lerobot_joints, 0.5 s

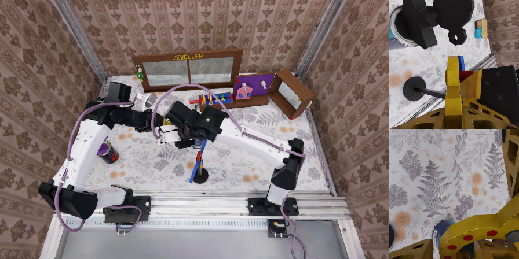R joints 64 99 106 -63 7 -42, 200 77 266, 32 44 -84, 89 16 43, 30. L joints -18 71 80 -69 46 -19, 225 123 301, 15 -78 -61, -22 -62 75, 10. Camera -172 -22 947, 50 4 -86, 2 -100 -4
{"right_j1.pos": 63.8, "right_j2.pos": 99.3, "right_j3.pos": 105.7, "right_j4.pos": -63.3, "right_j5.pos": 6.6, "right_j6.pos": -42.4, "right_grip.pos": 32, "left_j1.pos": -17.8, "left_j2.pos": 71.0, "left_j3.pos": 79.9, "left_j4.pos": -68.7, "left_j5.pos": 45.8, "left_j6.pos": -19.1, "left_grip.pos": 11}

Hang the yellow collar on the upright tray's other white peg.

{"right_j1.pos": 63.4, "right_j2.pos": 99.2, "right_j3.pos": 104.5, "right_j4.pos": -62.9, "right_j5.pos": 6.1, "right_j6.pos": -43.1, "right_grip.pos": 32, "left_j1.pos": -17.8, "left_j2.pos": 70.9, "left_j3.pos": 79.9, "left_j4.pos": -68.7, "left_j5.pos": 45.8, "left_j6.pos": -19.1, "left_grip.pos": 0}
